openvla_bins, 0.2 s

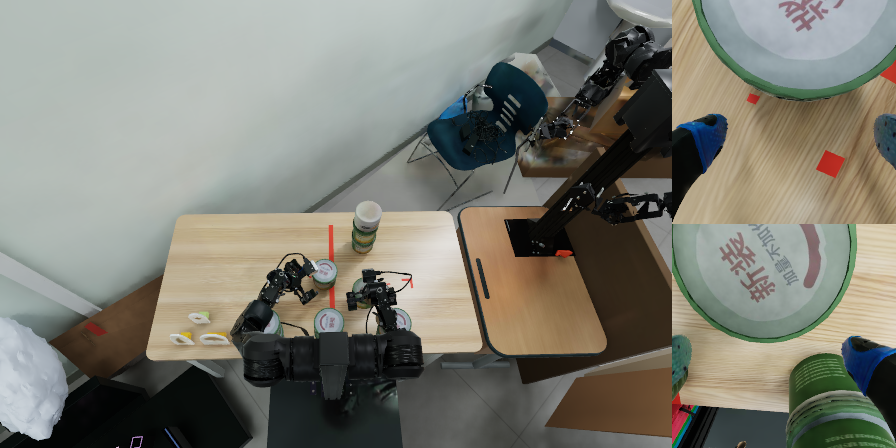R 117 278 1264, -5 36 93, 99 -11 9, 95. L -100 221 1341, 47 17 86, 51 75 -43, 95. Camera 1322, 2 -51 -86

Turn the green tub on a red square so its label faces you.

127 126 133 128 128 128 255 129 127 128 129 129 128 255
